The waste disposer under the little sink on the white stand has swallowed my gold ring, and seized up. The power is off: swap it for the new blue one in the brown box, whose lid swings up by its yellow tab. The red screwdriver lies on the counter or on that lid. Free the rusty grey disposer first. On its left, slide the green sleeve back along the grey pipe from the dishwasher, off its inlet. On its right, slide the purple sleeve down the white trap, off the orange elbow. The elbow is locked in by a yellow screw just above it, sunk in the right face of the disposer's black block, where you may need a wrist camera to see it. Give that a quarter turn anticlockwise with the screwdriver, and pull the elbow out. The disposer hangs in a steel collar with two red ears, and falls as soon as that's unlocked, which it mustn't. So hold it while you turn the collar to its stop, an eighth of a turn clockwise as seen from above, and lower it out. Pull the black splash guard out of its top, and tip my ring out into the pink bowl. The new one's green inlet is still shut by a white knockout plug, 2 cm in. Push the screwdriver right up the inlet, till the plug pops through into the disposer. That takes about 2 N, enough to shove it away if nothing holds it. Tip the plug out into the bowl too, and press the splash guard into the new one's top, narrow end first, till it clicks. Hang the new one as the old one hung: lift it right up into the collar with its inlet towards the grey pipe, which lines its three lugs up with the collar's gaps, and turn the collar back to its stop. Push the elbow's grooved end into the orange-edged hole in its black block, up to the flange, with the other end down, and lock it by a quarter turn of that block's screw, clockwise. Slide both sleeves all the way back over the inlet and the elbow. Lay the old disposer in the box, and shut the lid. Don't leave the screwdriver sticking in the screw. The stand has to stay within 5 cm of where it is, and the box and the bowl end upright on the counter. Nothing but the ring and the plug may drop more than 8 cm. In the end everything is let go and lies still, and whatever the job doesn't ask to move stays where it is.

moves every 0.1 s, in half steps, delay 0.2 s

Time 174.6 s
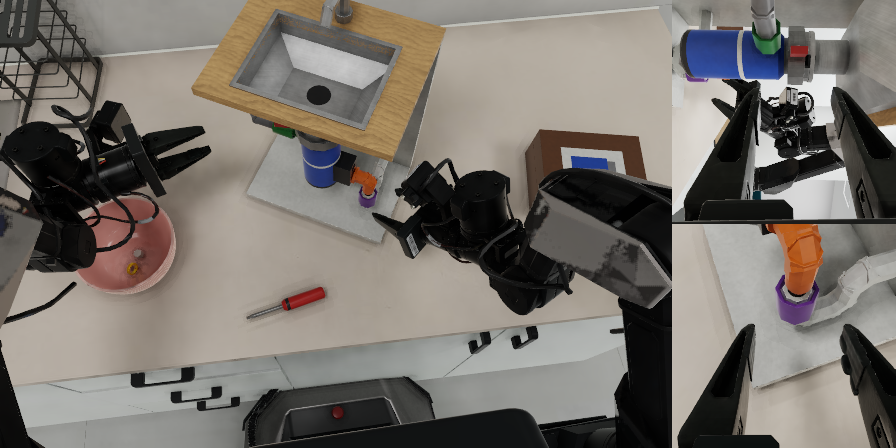C566 R520674338434548558567501575048 L457643345590503544502400503037

R477520517496498497500
R482520513
R484516512
R489512504
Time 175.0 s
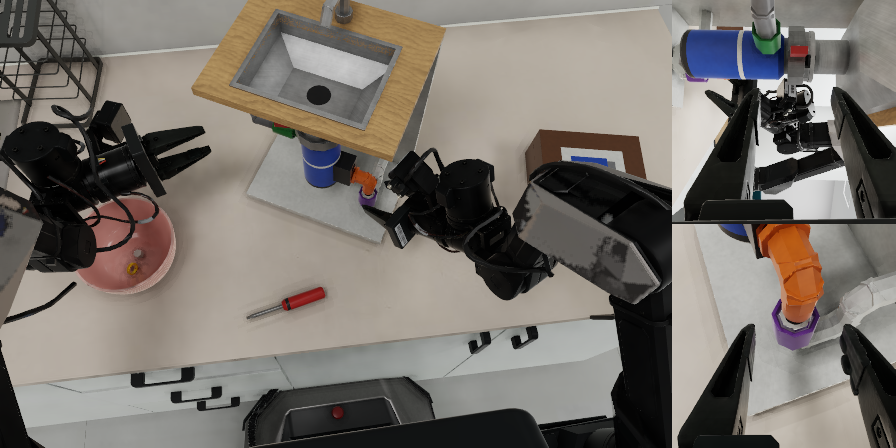C566 R516675342434549557566501575048 L457643345590503544502400503037

R490512502
R489514504
R489514506
R489516506
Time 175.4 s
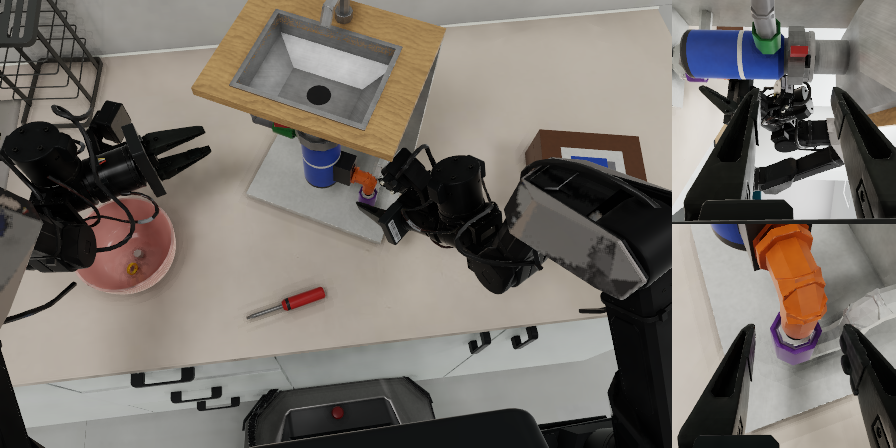C566 R514676344434549557566501575048 L457643345590503544502400503037

R491514505
R494510501
R498508500
R498506498498500498470
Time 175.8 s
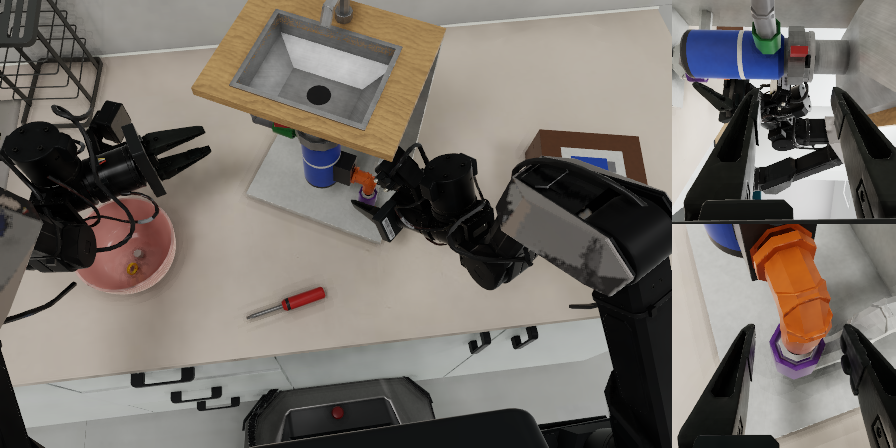C566 R512678345434549557566501575048 L457643345590503544502400503037

R498506498498500498470
R498504498500500498483
R502504500500502498489
R502504500500502498489
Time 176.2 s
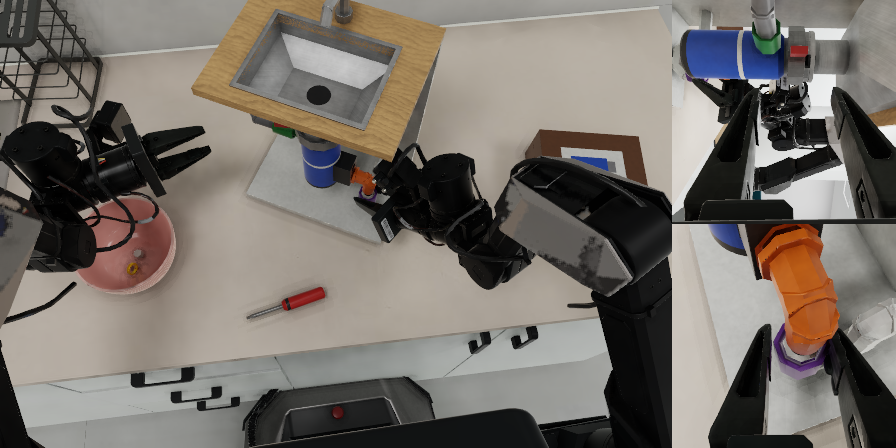C566 R512678345434550556565502576029 L457643345590503544502400503037

R502504500500502498489
R502504500
hold
hold
hold
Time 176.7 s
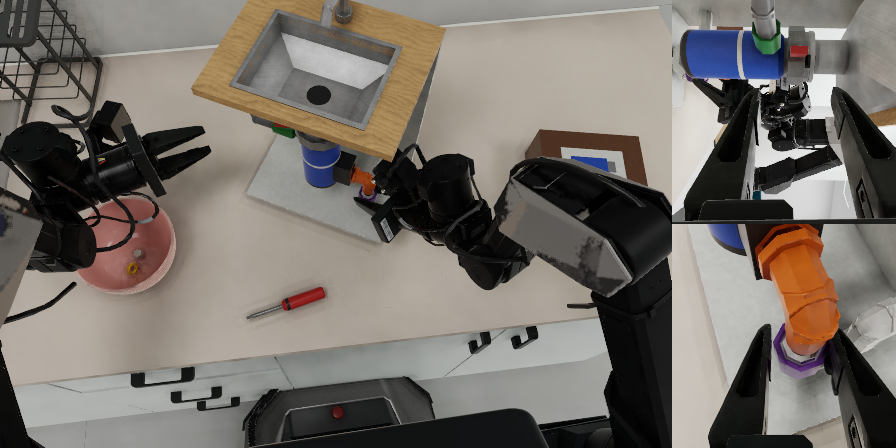C566 R512678345434550556565501576029 L457643345590503544502400503037

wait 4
R502498502
R502492502
R500486502
R500490500
R500486500
R500482502
R500480502
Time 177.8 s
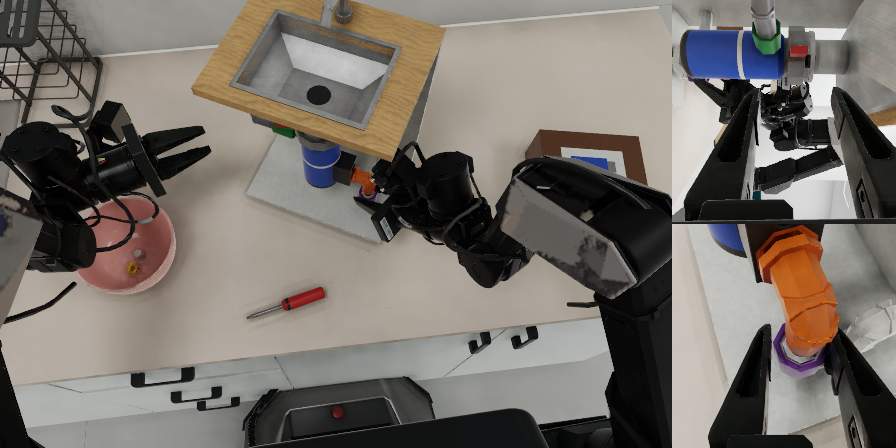C566 R512677345435551556566501576029 L457643345590503544502400503037

R500480502
R500478502
R500478502
R500484502
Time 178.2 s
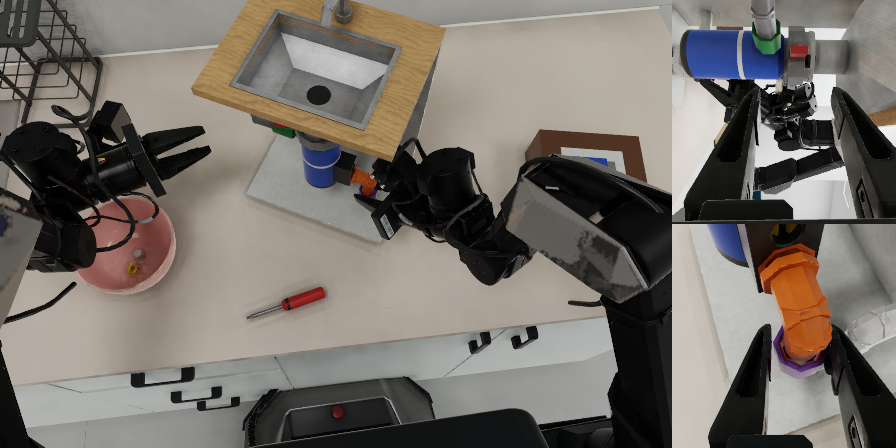C566 R512675345435552556566501575029 L457643345590503544502400503037

R500490502
R500490500
R500490500
R500490502
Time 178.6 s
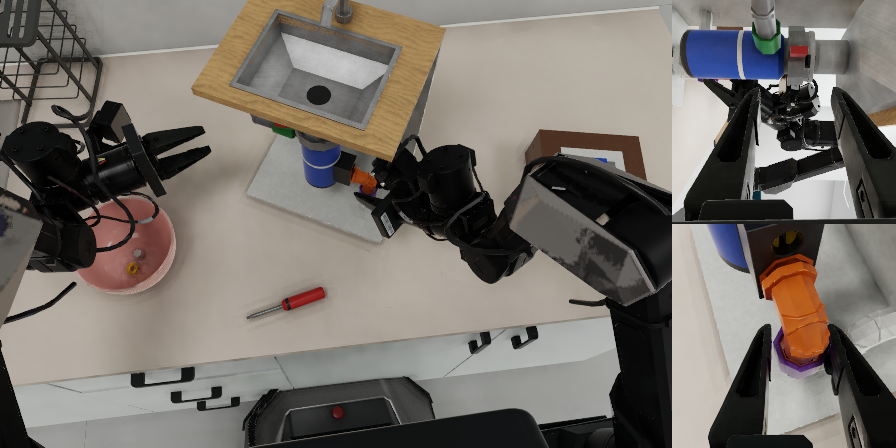C566 R512674345435552556566501575029 L457643345590503544502400503037

R500500500500500500490
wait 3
R500500500500500500516
R500500500500500500516
R500502500500498500511
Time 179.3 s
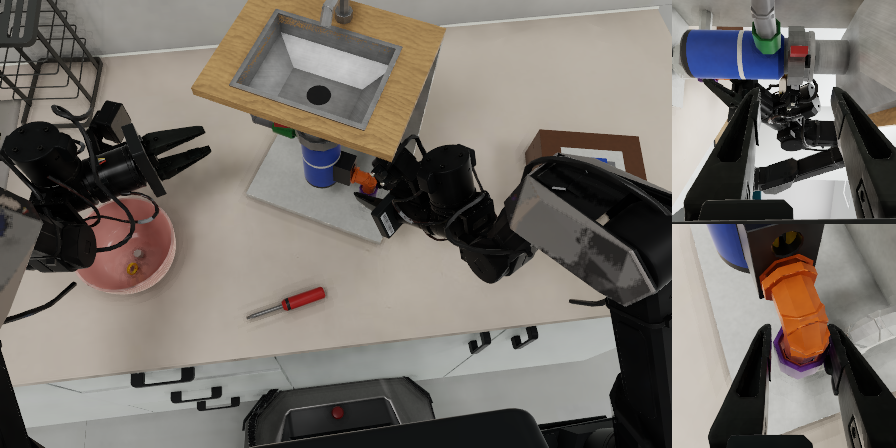C566 R512674345435552556566501575033 L457643345590503544502400503037

R500506498
R500506498
hold
hold
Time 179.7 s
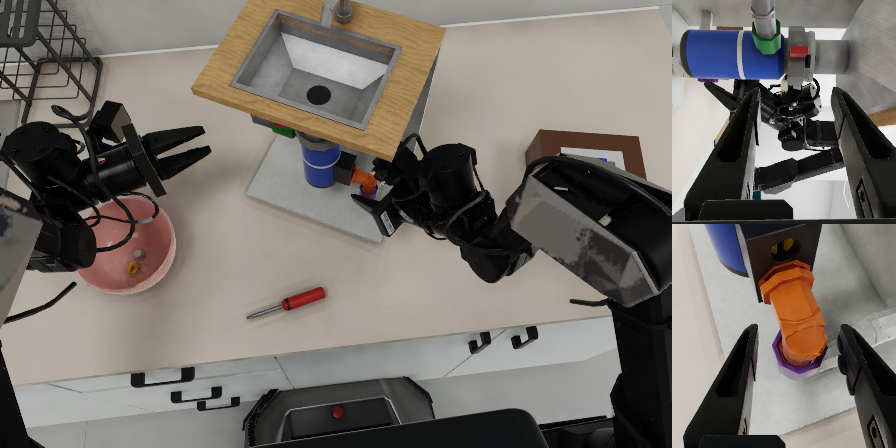C566 R512673345435551556566501575044 L457643345590503544502400503037

R514490490
R528480478
R546460462
R555442456
R560428452
